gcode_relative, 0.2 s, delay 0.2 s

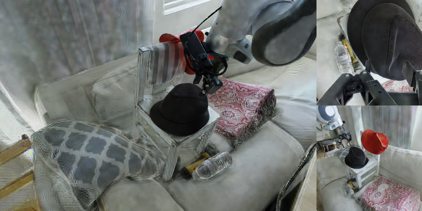R 531 117 454, 28 4 -96, 79 -58 21, 54. Camera 267 587 865, 52 -52 -68, -74 -67 -5

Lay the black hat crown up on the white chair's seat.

G91 G1 X0.7 Y-0.1 Z-0.1 A0.0 B0.0 C0.0 S53.7
